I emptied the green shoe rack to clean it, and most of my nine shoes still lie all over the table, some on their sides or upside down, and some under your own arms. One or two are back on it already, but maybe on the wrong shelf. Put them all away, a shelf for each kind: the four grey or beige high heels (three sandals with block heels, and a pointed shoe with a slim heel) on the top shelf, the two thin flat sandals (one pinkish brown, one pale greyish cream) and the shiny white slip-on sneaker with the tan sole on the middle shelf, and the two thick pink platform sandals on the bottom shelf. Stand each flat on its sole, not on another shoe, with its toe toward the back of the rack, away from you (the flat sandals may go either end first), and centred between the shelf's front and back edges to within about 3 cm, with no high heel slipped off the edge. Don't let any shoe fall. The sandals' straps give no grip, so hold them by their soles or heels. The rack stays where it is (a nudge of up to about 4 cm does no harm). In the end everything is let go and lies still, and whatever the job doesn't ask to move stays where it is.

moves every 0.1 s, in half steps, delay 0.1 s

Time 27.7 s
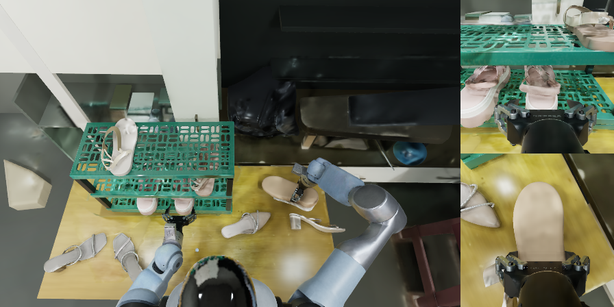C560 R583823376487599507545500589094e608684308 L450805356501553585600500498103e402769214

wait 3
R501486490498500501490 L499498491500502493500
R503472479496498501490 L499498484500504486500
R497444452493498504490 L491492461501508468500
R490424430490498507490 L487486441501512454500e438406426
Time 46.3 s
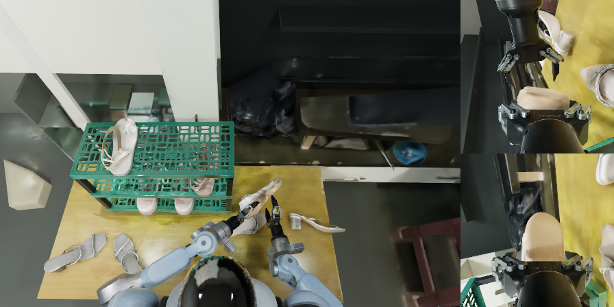C560 R548797356486525596488596474102e614752219 L533796349573533560468594488093e400773258

R538492448478464452500 L401478395514534510490
R536494457473458446500e596324568 L401476398513532513490
R539496469470458441500e576310603 L399472402512530514490
R538500475467458440500 L396470406513528516490e410338462
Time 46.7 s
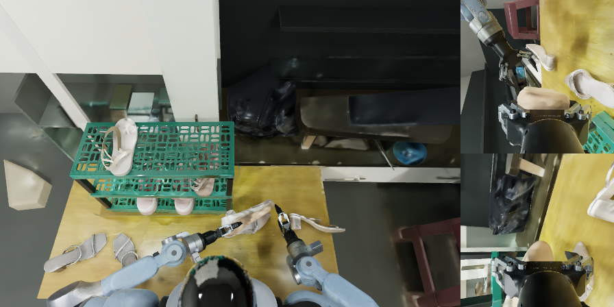C560 R556797345475549583530586459102e632722225 L513791327583534544460591507093e374748250

R535502484466458441500 L394468412514524517490e424314469
R545512484461458437500 L390466415512520518490
R547510498463458438500 L388464418513518520490
R548514504464460442500 L386462419516518521490
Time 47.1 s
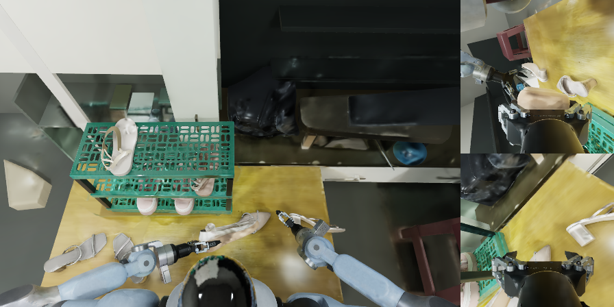C560 R563801340481580557574550455102e637701241 L490784310586540533451584524093e360707246

R556524508462460446500 L382464424516514523490
R560532511460460447500 L377466428514510524490
R560538511463464455500 L376462436516506523490e604302529
R555540511465468461500 L372460446518502524490e608342510
